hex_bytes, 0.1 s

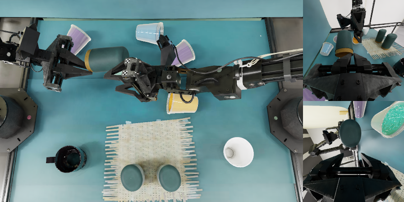R -96 521 200, -94 32 12, 31 94 -12, 64. L -176 550 249, 97 21 -14, -15 3 -99, 6. Camera 677, 0 96 28, 100 0 0

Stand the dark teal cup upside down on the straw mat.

8007FB8068037FC80D000800800800800800800F2B
